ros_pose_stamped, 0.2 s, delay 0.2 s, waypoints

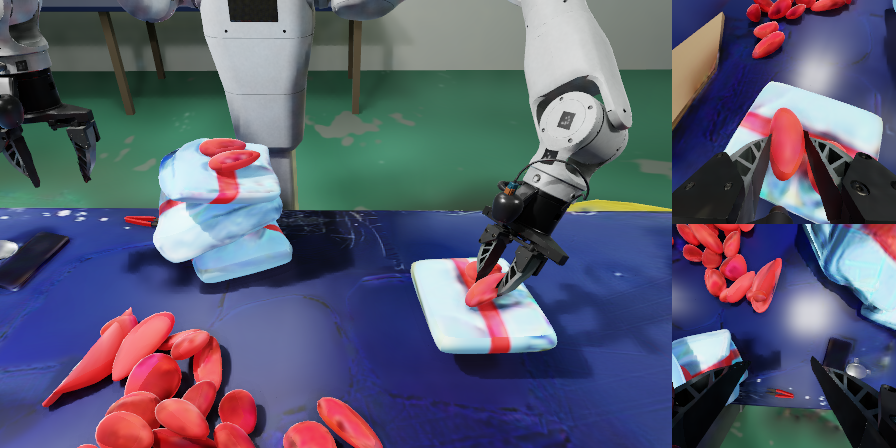R 346 -276 232, 11 5 -99, 1 -100 -5, 81. L 458 380 112, 28 -41 -87, -90 -43 -9, 36. Camera 968 153 597, -81 0 -59, -1 100 0
right_pose: {position: {x: 0.3455, y: -0.2760, z: 0.2325}, orientation: {x: -0.998, y: -0.005, z: -0.053, w: 0.023}}
right_gripper: {position: 0.0812}
left_pose: {position: {x: 0.4581, y: 0.3802, z: 0.1121}, orientation: {x: 0.812, y: -0.523, z: 0.237, w: 0.098}}
left_gripper: {position: 0.0362}

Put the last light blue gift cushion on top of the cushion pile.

right_pose: {position: {x: 0.3453, y: -0.2758, z: 0.2323}, orientation: {x: -0.998, y: -0.004, z: -0.053, w: 0.023}}
right_gripper: {position: 0.0820}
left_pose: {position: {x: 0.4561, y: 0.3660, z: 0.1660}, orientation: {x: 0.815, y: -0.517, z: 0.241, w: 0.100}}
left_gripper: {position: 0.0000}
